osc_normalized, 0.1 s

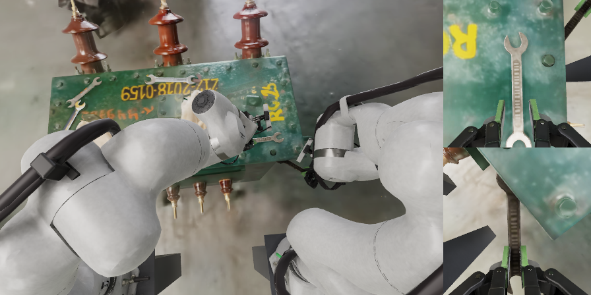R 280 -384 -15, 17 25 -95, 81 -58 0, 17. L 407 -194 42, 3 -45 -89, -100 -7 0, 36. Camera 62 -59 966, 32 -3 -95, -8 -100 0

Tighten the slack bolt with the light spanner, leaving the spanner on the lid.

[0.000, 0.000, 0.000, 0.000, 0.000, 0.000, 1.00, 0.000, 0.000, 0.000, 0.000, 0.000, 0.000, 0.20]
